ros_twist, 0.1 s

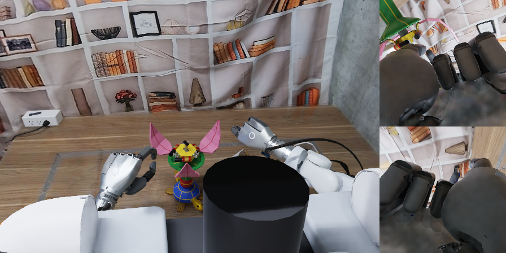R 620 -200 163, 88 -14 -46, -41 -71 -58, 25, tips -32 -155 226, -29 -187 227, -7 -148 128, 12 -151 122, 32 -151 116. L 452 102 219, 71 -58 -40, 54 7 84, 4, tips -35 160 224, -36 171 225, -12 147 136, 10 150 133, 29 151 125. Camera -204 71 813, 80 -8 -59, -10 -99 0

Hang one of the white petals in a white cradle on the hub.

right_twist: {linear: {x: -0.034, y: 0.007, z: -0.073}, angular: {x: -0.04, y: 0.03, z: 0.06}}
right_gripper: {position: 0.023}
right_thumb: {thumb_x: 0.000, thumb_y: 0.000, thumb_z: 0.000}
right_index: {index_x: 0.000, index_y: 0.000, index_z: 0.000}
right_middle: {middle_x: 0.000, middle_y: 0.000, middle_z: 0.000}
right_ring: {ring_x: 0.000, ring_y: 0.000, ring_z: 0.000}
right_little: {little_x: 0.000, little_y: 0.000, little_z: 0.000}
left_twist: {linear: {x: 0.000, y: 0.000, z: 0.000}, angular: {x: 0.00, y: 0.00, z: 0.00}}
left_gripper: {position: 0.004}
left_thumb: {thumb_x: 0.000, thumb_y: 0.000, thumb_z: 0.000}
left_index: {index_x: 0.000, index_y: 0.000, index_z: 0.000}
left_middle: {middle_x: 0.000, middle_y: 0.000, middle_z: 0.000}
left_ring: {ring_x: 0.000, ring_y: 0.000, ring_z: 0.000}
left_little: {little_x: 0.000, little_y: 0.000, little_z: 0.000}
